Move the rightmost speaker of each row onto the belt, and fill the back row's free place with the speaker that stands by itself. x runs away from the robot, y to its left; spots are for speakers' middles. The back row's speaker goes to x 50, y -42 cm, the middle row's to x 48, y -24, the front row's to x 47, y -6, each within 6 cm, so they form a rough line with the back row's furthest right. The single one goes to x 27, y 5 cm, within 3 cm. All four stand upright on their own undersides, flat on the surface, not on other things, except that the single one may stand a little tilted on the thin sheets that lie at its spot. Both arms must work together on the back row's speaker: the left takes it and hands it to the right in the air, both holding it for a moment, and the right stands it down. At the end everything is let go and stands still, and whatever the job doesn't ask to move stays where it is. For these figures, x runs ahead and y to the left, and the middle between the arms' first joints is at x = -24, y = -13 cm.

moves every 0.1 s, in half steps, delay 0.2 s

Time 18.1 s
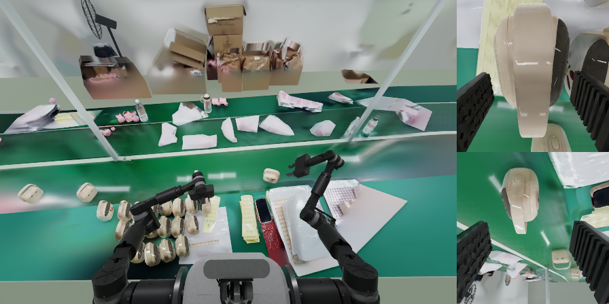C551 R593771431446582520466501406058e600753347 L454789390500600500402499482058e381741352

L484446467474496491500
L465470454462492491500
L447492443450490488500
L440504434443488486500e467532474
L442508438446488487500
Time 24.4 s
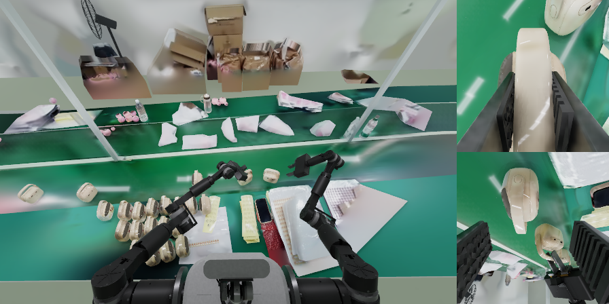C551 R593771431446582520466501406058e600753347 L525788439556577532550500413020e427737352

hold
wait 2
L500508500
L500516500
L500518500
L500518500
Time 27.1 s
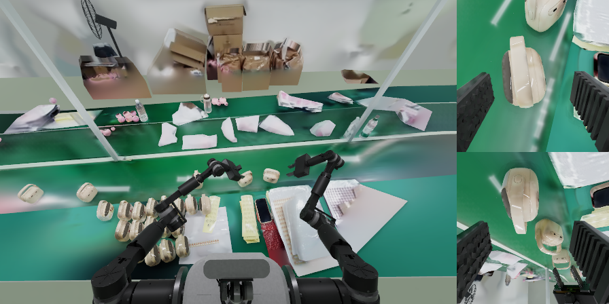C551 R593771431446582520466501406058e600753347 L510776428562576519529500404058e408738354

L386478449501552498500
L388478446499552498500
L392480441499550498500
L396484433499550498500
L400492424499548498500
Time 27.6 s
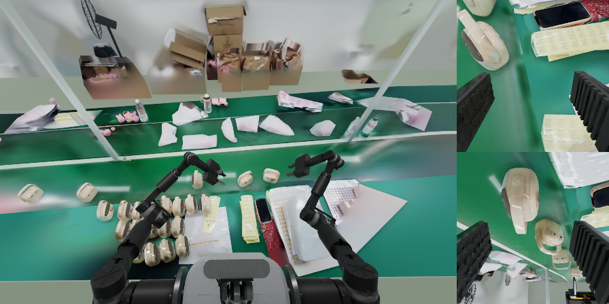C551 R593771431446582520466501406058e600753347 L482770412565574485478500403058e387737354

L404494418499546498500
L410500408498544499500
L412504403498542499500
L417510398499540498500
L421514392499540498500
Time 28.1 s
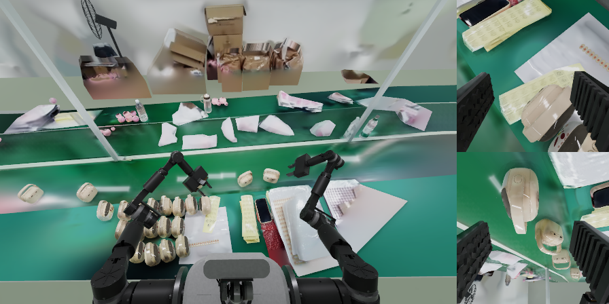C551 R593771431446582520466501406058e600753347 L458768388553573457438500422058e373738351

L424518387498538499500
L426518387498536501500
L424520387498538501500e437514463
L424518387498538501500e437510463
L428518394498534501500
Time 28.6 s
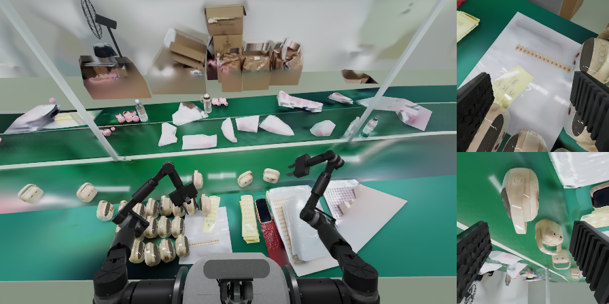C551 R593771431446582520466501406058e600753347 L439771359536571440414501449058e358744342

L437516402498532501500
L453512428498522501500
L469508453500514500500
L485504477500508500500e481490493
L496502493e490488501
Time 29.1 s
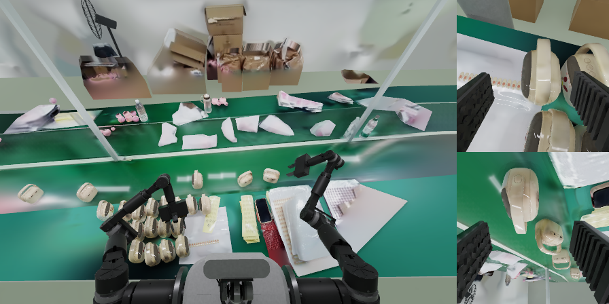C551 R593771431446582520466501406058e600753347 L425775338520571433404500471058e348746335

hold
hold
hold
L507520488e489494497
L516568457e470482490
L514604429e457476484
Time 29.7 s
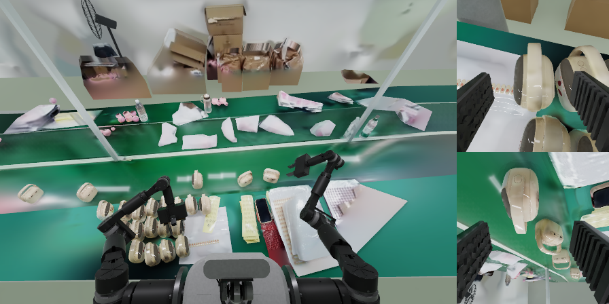C551 R593771431446582520466501406058e600753347 L425776336520570432404501473058e345744334

L498588432e464480486
L491540463e483490493
L495508491
hold
hold
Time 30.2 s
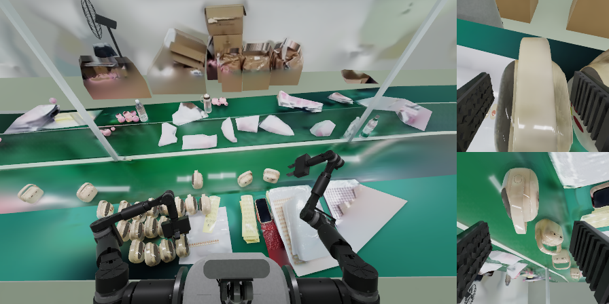C551 R593771431446582520466501406058e600753347 L427792324519570431404500473058e339741332

hold
L500500500500502500460
L498500501500502500460
L500500500500500500460
L500502500500500500476
L500500500500500500481
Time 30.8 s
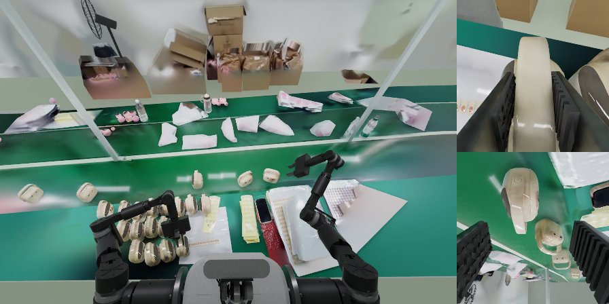C551 R593771431446582520466501406058e600753347 L427792324519570431404500474020e339741332

L500500500500500500481
L500500500500500500481
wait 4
L511486501
L520470502
L558460512500494500490e549534517
L596454519502490499490e579552526
L627456520501488496490
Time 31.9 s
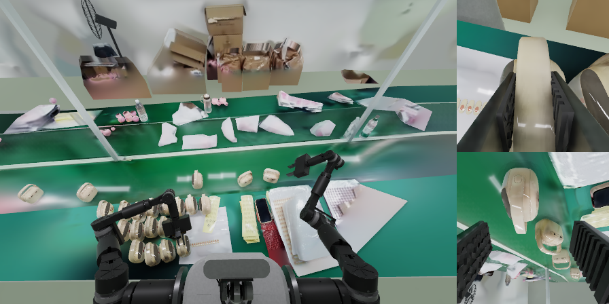C551 R593771431446582520466501406058e600753347 L431787326519571432404498471020e345742335

L635462520499488496490
L637464532501484498490e615534536
L635466539501480498490e619536527
L626468556499474496490
L611472577499468498490
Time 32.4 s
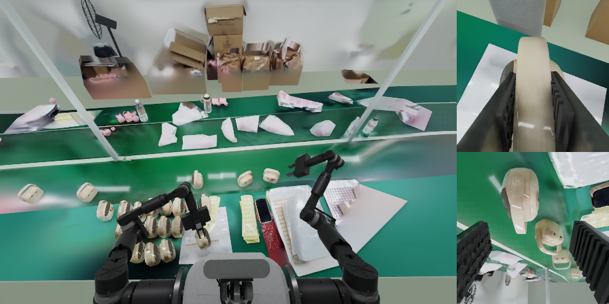C551 R593771431446582520466501406058e600753347 L465778334530571437410499457020e367750343

L579480603501460498490e552500513
L554486617502454499490e533504505
L531492624499452498490
L513496628499452498490
L505498632500450500490
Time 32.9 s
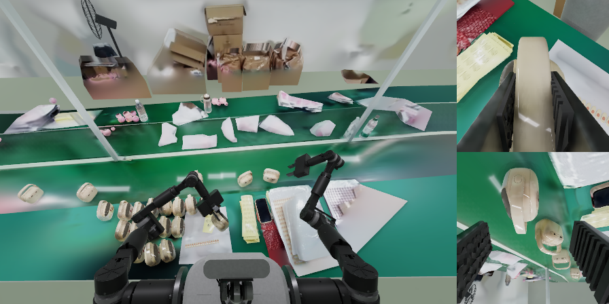C551 R593771431446582520466501406058e600753347 L483774360552571452432500426020e381750347

L504498630500452500490
L504498630500452500490
L504498630500452500490
L504498630500452500490
L504500630500452500490
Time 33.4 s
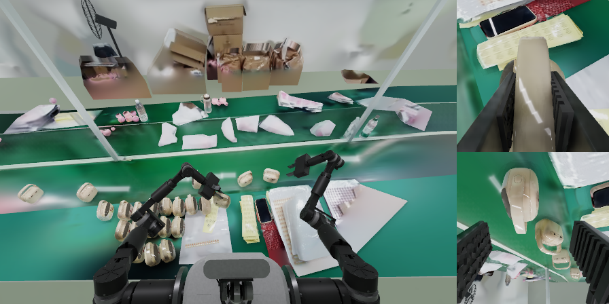C551 R593771431446582520466501406058e600753347 L485775395568571481473500404020e381748349

L504510630500456500490
L501518629499458498490
L498538611499466498490
L495556595500476500490
L493554561498488501490
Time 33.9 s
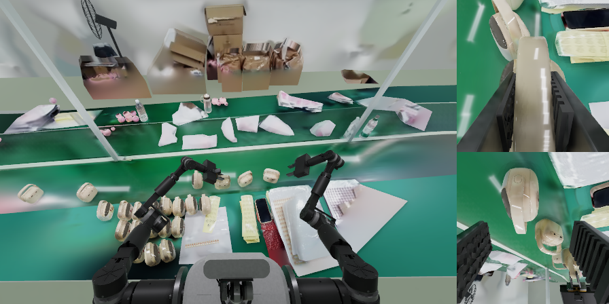C551 R593771431446582520466501406058e600753347 L484780429570570509512500401020e388744352

L497540530
L500520513
L503504503
hold
hold
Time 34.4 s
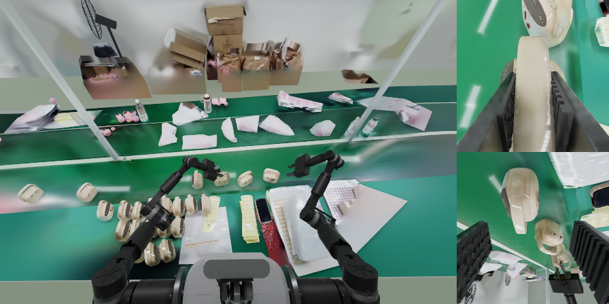C551 R593771431446582520466501406058e600753347 L483789438569571512518499402020e394742353

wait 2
L498508501
L498516501
L500518500
L502516499
L502514499
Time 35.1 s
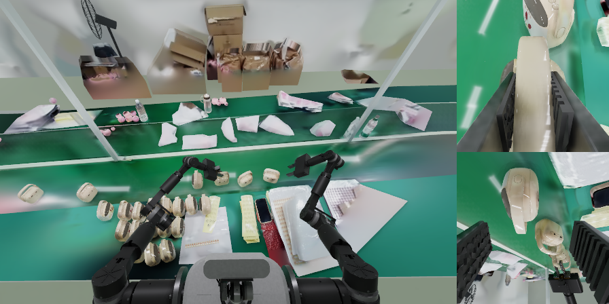C551 R593771431446582520466501406058e600753347 L483790438569571512517500402020e394742353

L499514498
L499508498500500500525
L500502500500500500525
L500500500500500500517
hold
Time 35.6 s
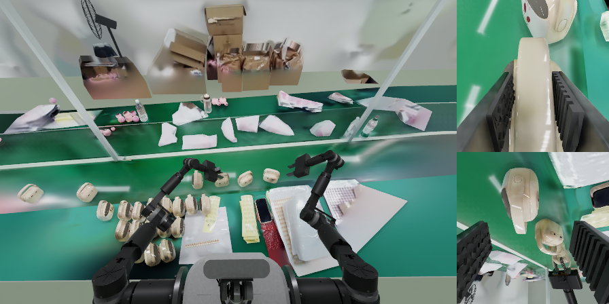C551 R593771431446582520466501406058e600753347 L483793438569571512518499402044e395744352

hold
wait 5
L491490498500500500514
L480480498500500500514
L461456495500500500505
L447438491
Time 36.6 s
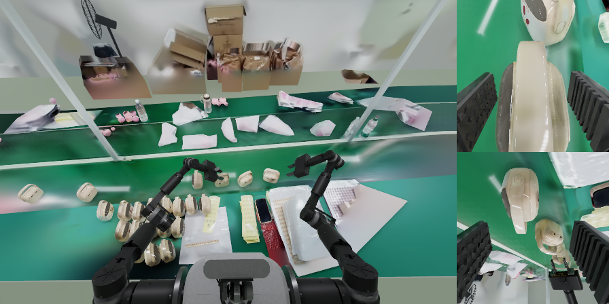C551 R593771431446582520466501406058e600753347 L482791438570571512517500401058e392743352

L444428494
L449424497
L462440499
L475458499
L487482500
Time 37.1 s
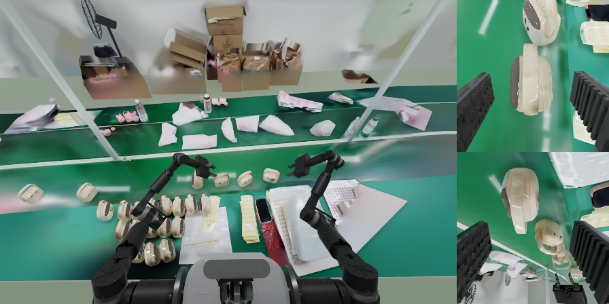C551 R593771431446582520466501406058e600753347 L470774436570571512517500401058e382740352

L496494501
hold
hold
hold
hold
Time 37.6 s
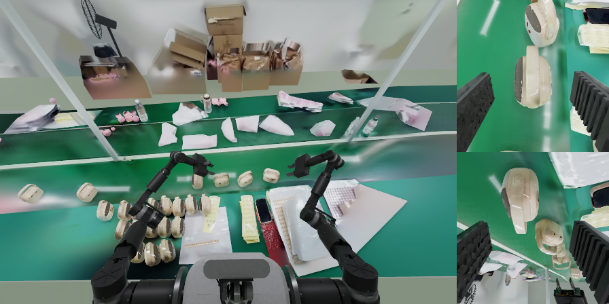C551 R593771431446582520466501406058e600753347 L469772436570571512517500402058e380739352

hold
hold
hold
hold
hold
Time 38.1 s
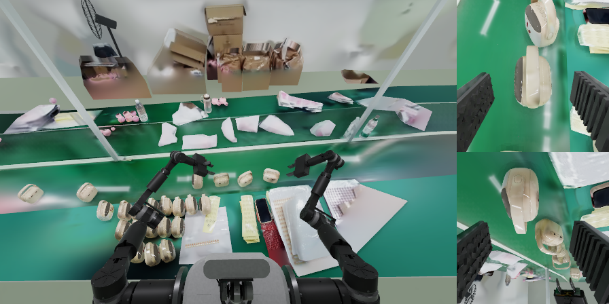C551 R593771431446582520466501406058e600753347 L469772436570571512517499402058e380739352

hold
hold
hold
hold
hold
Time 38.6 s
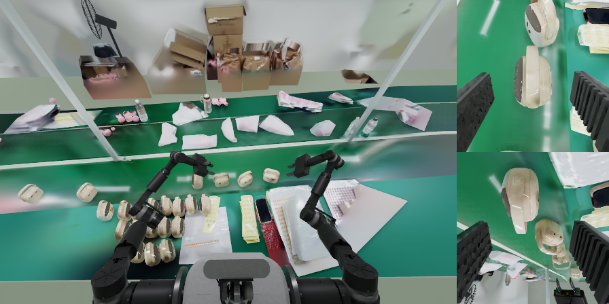C551 R593771431446582520466501406058e600753347 L469772436570571512517499402058e380739352

done
